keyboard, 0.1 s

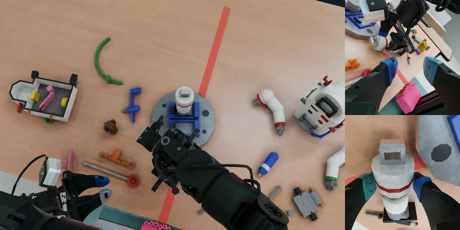R 15 888 166, 8 100 1, 59 -6 80, 41. L -139 786 101, 95 9 30, 29 -62 -73, 30. Camera 912, 0 95 31, 100 0 0

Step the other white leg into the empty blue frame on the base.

R> r16 x41 L> x1
